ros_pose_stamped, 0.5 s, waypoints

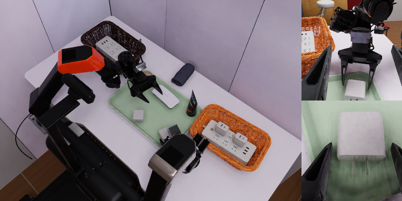R 270 -187 26, 31 81 -49, 94 -35 0, 63. L 298 -83 196, -19 -98 11, -98 19 2, 64. Camera -163 -492 1115, 40 37 -84, 68 -74 0
right_pose: {position: {x: 0.2699, y: -0.1868, z: 0.0259}, orientation: {x: -0.711, y: -0.492, z: -0.414, w: 0.285}}
right_gripper: {position: 0.0626}
left_pose: {position: {x: 0.2980, y: -0.0828, z: 0.1962}, orientation: {x: 0.432, y: -0.511, z: 0.466, w: 0.579}}
left_gripper: {position: 0.0636}

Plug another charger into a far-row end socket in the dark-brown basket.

right_pose: {position: {x: 0.2699, y: -0.1831, z: 0.0228}, orientation: {x: -0.710, y: -0.495, z: -0.410, w: 0.287}}
right_gripper: {position: 0.0203}
left_pose: {position: {x: 0.2979, y: -0.0829, z: 0.1962}, orientation: {x: 0.432, y: -0.511, z: 0.466, w: 0.579}}
left_gripper: {position: 0.0646}
